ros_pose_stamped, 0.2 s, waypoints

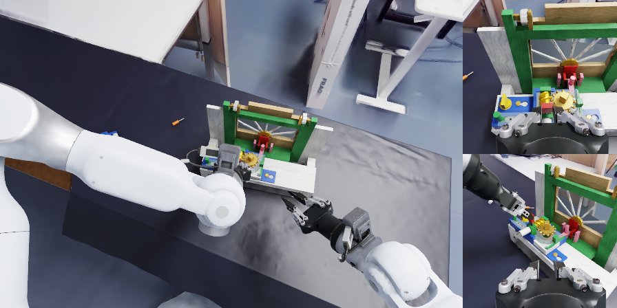R 460 -111 186, 48 66 -57, 81 -58 1, 24. L 523 43 168, 64 6 -77, 9 -100 1, 17. Camera 198 -45 898, 42 14 -90, 31 -95 0
right_pose: {position: {x: 0.4604, y: -0.1113, z: 0.1859}, orientation: {x: -0.788, y: -0.409, z: -0.411, w: 0.208}}
right_gripper: {position: 0.0242}
left_pose: {position: {x: 0.5233, y: 0.0433, z: 0.1685}, orientation: {x: -0.940, y: -0.046, z: -0.339, w: 0.013}}
left_gripper: {position: 0.0175}

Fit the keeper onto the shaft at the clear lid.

right_pose: {position: {x: 0.4603, y: -0.1115, z: 0.1857}, orientation: {x: -0.789, y: -0.408, z: -0.408, w: 0.210}}
right_gripper: {position: 0.0239}
left_pose: {position: {x: 0.5243, y: 0.0432, z: 0.1616}, orientation: {x: -0.940, y: -0.047, z: -0.337, w: 0.013}}
left_gripper: {position: 0.0016}
